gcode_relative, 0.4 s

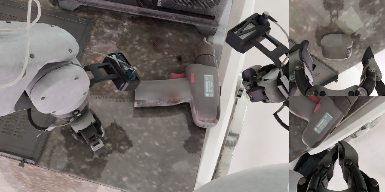R 361 -98 90, 46 28 -84, 53 -85 0, 0. L 333 198 31, 9 -17 -98, -90 -43 -1, 95. Camera 8 187 734, 47 -13 -87, -13 -99 7

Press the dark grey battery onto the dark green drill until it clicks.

T1 G91 G1 X-0.1 Y0.3 Z-0.1
T2 G91 G1 X-0.5 Y0.0 Z-1.7 A0.0 B0.1 C0.0 S21.9
